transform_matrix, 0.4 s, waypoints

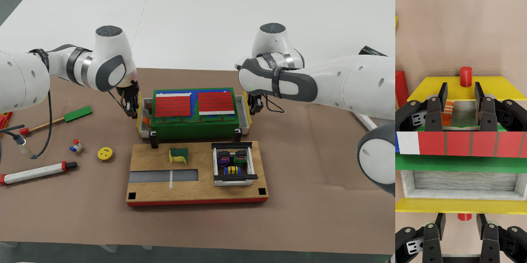R 643 -194 77, 1 1 -100, 99 11 1, 44. L 604 249 83, 1 0 -100, 100 8 1, 45. Camera -2 -10 827, 57 2 -82, 4 -100 0
right matrix: -0.110 0.994 0.007 0.643 0.994 0.110 0.009 -0.194 0.009 0.008 -1.000 0.077; gripper: 0.044
left matrix: -0.080 0.997 0.014 0.604 0.997 0.080 -0.001 0.249 -0.002 0.014 -1.000 0.083; gripper: 0.045

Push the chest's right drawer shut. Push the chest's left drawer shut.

right matrix: -0.087 0.996 -0.004 0.646 0.996 0.087 0.002 -0.165 0.002 -0.004 -1.000 0.077
left matrix: -0.079 0.997 0.002 0.616 0.997 0.079 -0.008 0.216 -0.008 0.001 -1.000 0.077; gripper: 0.044
